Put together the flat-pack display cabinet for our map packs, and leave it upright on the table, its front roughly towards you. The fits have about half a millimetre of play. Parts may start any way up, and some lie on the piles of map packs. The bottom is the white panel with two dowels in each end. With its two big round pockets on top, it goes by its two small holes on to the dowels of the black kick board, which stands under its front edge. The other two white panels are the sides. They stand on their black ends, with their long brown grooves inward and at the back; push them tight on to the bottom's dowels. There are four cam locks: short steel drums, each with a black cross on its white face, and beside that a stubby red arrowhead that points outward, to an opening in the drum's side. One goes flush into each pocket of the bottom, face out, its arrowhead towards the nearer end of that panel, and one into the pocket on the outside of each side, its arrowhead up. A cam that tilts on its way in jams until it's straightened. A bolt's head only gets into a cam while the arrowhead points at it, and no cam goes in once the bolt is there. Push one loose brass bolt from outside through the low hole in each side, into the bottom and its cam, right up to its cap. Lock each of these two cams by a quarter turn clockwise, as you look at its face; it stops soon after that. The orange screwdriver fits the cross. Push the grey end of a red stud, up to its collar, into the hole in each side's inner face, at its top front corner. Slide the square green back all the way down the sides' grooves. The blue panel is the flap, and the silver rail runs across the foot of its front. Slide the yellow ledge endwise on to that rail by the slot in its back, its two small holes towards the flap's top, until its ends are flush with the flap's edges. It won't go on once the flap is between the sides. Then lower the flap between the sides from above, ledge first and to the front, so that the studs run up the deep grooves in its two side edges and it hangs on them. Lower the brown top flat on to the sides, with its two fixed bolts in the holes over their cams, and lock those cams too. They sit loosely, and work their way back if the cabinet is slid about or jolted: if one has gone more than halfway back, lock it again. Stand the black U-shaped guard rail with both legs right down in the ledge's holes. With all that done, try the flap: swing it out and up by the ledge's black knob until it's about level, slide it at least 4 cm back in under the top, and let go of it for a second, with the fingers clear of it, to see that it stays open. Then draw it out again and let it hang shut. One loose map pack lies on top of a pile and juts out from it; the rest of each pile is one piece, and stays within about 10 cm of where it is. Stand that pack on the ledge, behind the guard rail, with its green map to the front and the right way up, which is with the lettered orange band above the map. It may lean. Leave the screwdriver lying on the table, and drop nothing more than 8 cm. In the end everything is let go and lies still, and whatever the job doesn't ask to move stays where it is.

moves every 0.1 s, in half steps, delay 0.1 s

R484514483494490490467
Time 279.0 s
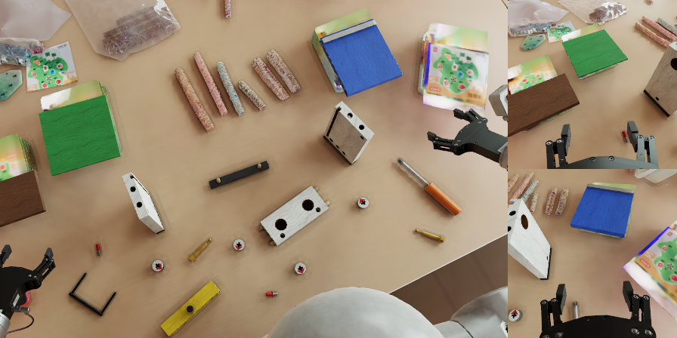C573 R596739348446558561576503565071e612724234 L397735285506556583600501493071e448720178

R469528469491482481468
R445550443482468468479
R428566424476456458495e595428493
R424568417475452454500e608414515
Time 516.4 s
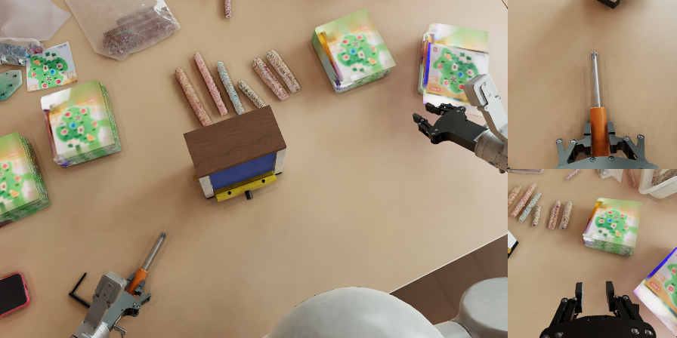C573 R585736353447556564576499565029e648645258 L438780274533568566589501454019e405668191

L501502496
L501502496
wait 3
L500500500500500500514
L500500500500500500510
L500500500500500500507
L498496508
L498496506
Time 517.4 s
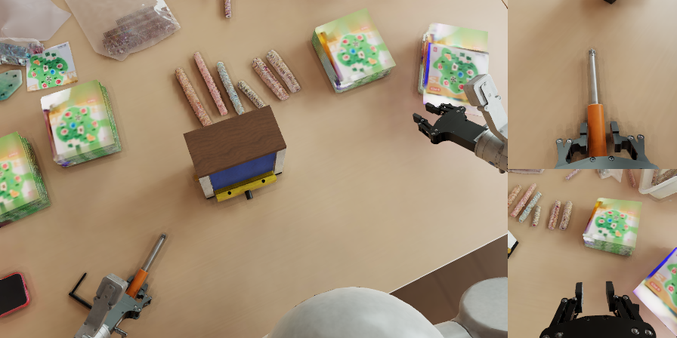C573 R585736353447556564576499565029e648645258 L438781272533569565589501454028e405668190

L498496506
L493484494
L489474480
L485472471
L486472469
L491484479
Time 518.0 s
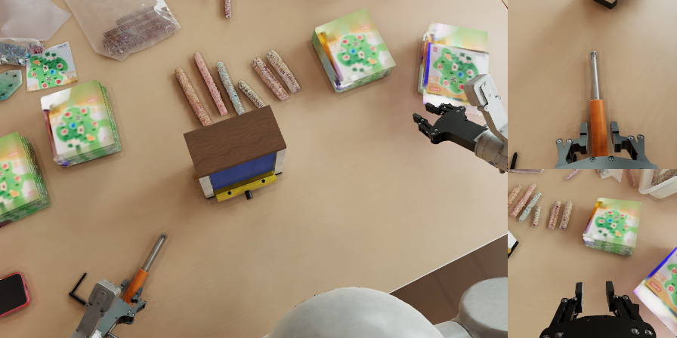C573 R585736353447556564576499565029e648645258 L436776269533568566589501454028e405663189

L498498491
L503502497
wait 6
L500496500500488500493
L500492500500474500493
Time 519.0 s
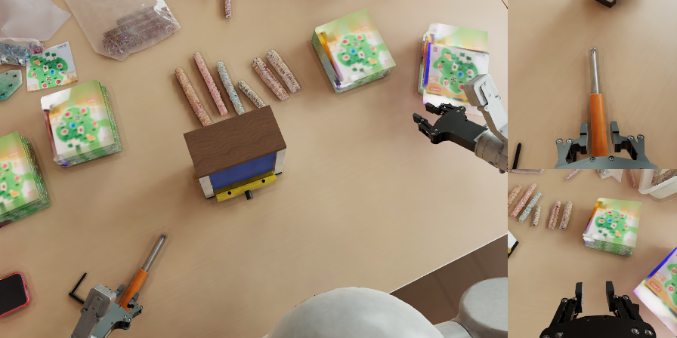C573 R585736353447556564576499565029e648645258 L435775268531568566590501456027e405660188

L494492492500462500495
L485494487500454500500
L474498480502436501500
L466500474502420501500
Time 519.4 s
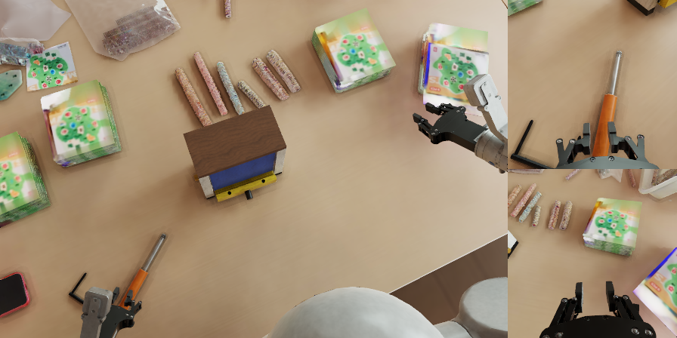C573 R585736353447556564576499565029e648645258 L431773267507567574599503488022e405660188

L479502471501426498500
L481502478502436499500
L474502480504430499500
L471502477504422499500
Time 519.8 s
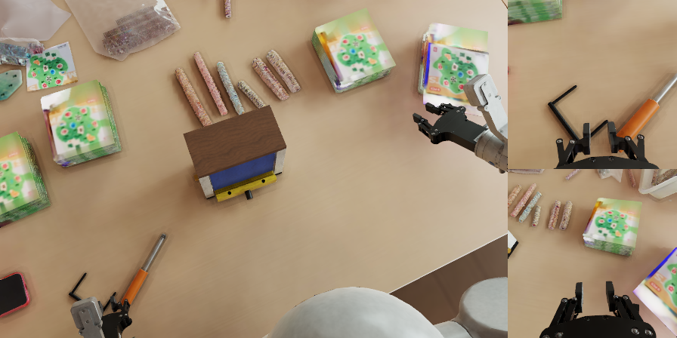C573 R585736353447556564576499565029e648645258 L423773262465566567590504543022e405668189

L478500483504428499500
L480498490504436499500
L489498501504458499500e542570452
L498500499502476499500
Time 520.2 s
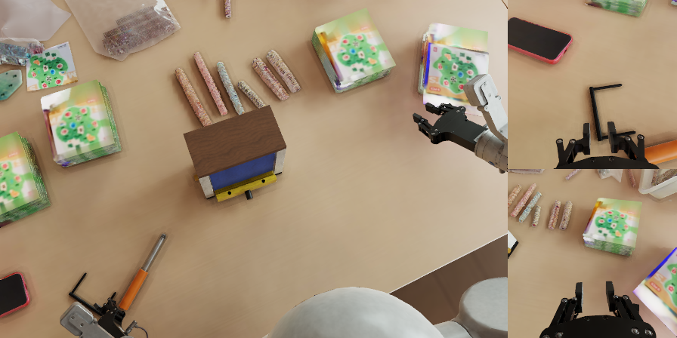C573 R585736353447556564576499565029e648645258 L417773258438564545559502580022e409684190

L494504486500484500500e554544426
L492504483498490501500e530520460
L494502490
L496500499
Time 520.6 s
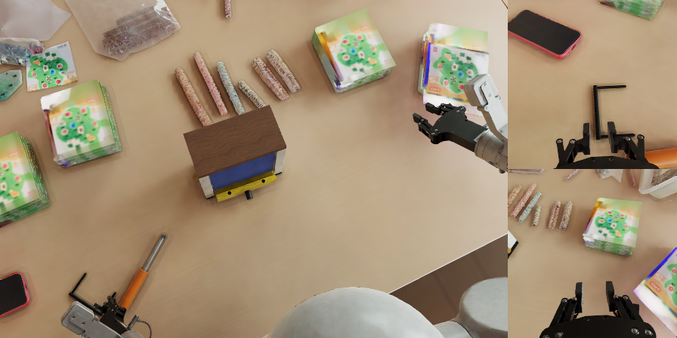C573 R585736353447556564576499565029e648645258 L417773257434564539552502585022e416692180

L496498501
L495498503
L495498503
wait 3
L488512507
L477524516
L469528521
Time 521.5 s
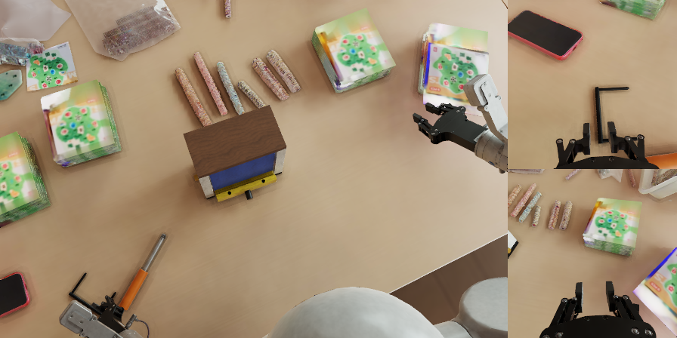C573 R585736353447556564576499565029e648645258 L415775258434564539552502585022e417693180

L467528522
L469524521502500501493e517520490
L474520518502500501493e520520489
L487516503500498500490
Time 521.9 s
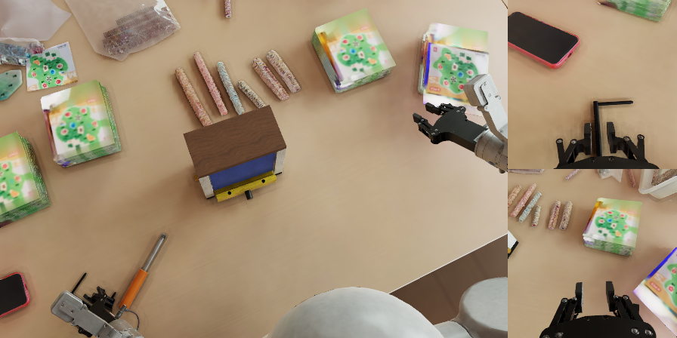C573 R585736353447556564576499565029e648645258 L409780263434564540553502585018e418696180

L498508499500498500493
L502504501501500498486
L501502502500500500490
L500500500500500500494e508506492
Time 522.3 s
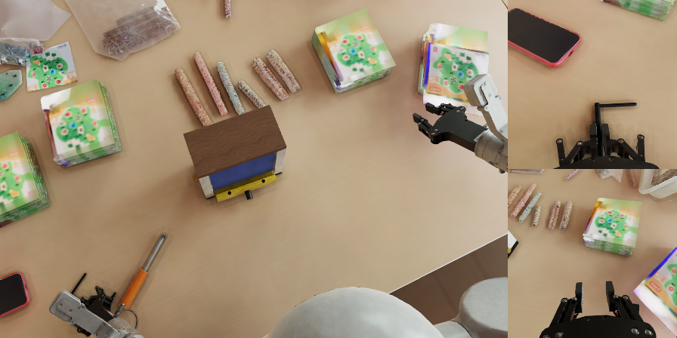C573 R585736353447556564576499565029e648645258 L408782263434564539552502586006e420697179

L502500501500500500494e508504492
L502502499500500500494
hold
hold
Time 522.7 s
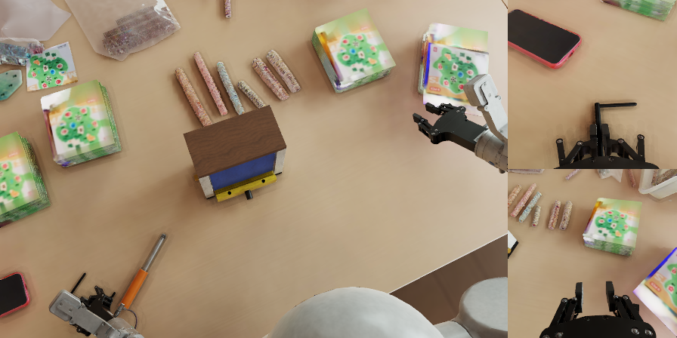C573 R585736353447556564576499565029e648645258 L408782263433564539552502586006e420697178

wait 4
L500482500
L500462500
L496428507503506505494
L494408513504512509494
